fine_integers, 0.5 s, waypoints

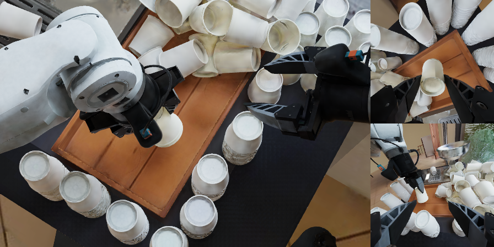R 429 -32 194, 9 86 -49, 94 -24 -24, 70. L 383 124 117, 4 -22 -97, -62 76 -20, 47. Camera 143 28 959, 27 5 -96, 19 -98 0
42884,-3208,19391,-18250,-12296,-8210,6952,38259,12446,11695,10220,-29145,3540,4657

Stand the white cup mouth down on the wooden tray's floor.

42867,-4576,19133,-18569,-12867,-8327,7080,37554,11971,10552,9500,-30485,1699,4282
